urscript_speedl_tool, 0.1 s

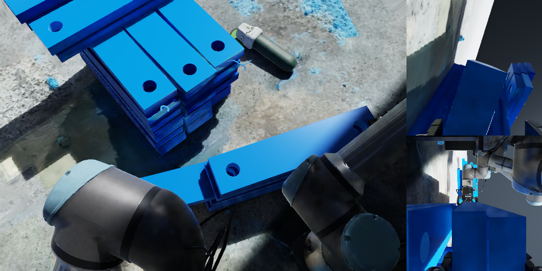R 493 918 444, -95 -4 -32, 4 -100 1, 69. L -286 953 196, -22 1 98, -29 -95 -5, 88. Camera 1100, 0 91 42, 100 0 0

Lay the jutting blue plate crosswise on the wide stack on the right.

speedl(in_tool([0.001, 0.000, 0.037, 0.00, 0.00, 0.00]), a=5) # right
rq_move(174) # right
speedl(in_tool([0.035, 0.010, 0.005, 0.00, 0.00, 0.00]), a=5) # left
rq_move(0) # left
